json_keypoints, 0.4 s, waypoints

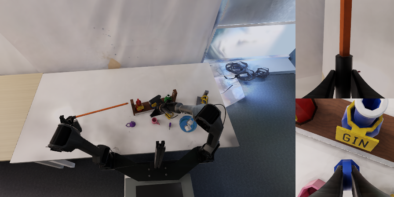R 299 -35 61, 35 23 -91, 54 -84 0, 9. L 250 536 119, 90 8 -43, -43 -10 -90, 20. Camera -183 39 1031, 52 -1 -86, -6 -100 -3
{"right": {"points": [257.1, -62.6, 169.9, 291.3, -23.0, 60.9, 307.2, -47.8, 60.8]}, "left": {"points": [142.5, 526.3, 171.0, 241.5, 534.5, 100.6, 258.7, 538.3, 136.9]}}

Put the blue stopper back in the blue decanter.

{"right": {"points": [255.9, -63.5, 176.0, 291.7, -26.0, 67.0, 304.9, -46.5, 67.0]}, "left": {"points": [142.7, 526.3, 171.2, 246.0, 535.6, 110.0, 254.6, 537.6, 128.0]}}
